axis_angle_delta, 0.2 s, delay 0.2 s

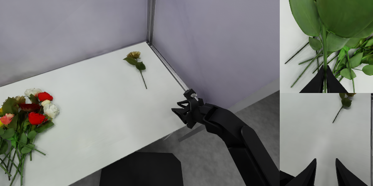R 430 -128 125, 53 55 -64, 72 -69 0, 36. L 240 582 88, 16 20 -97, 81 -59 1, 5. Base. Camera 220 26 604, 50 1 -87, 3 -100 1

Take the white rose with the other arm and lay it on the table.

right position: 0.0 0.0 0.0; rotation: 0.75 -0.56 -0.36 0.1; gripper: 3.6
left position: -0.2 -0.2 -0.1; rotation: 0.02 0.87 0.50 0.5; gripper: 0.0
base: 0.0 0.0 0.0
